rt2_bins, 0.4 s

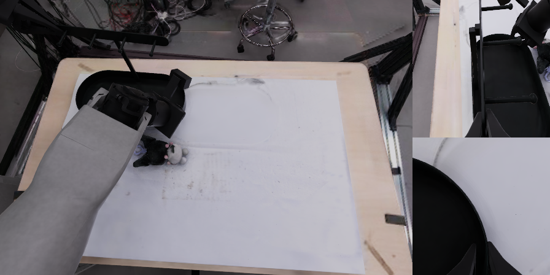R 641 -27 46, 40 20 -89, 43 -90 -1, 10. L 491 186 215, 67 -48 -56, -58 -82 0, 4. Camera 620 -282 555, 12 31 -94, 89 -44 -3

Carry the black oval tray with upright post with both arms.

0 128 128 113 128 127 129 255 128 128 113 128 127 129 255
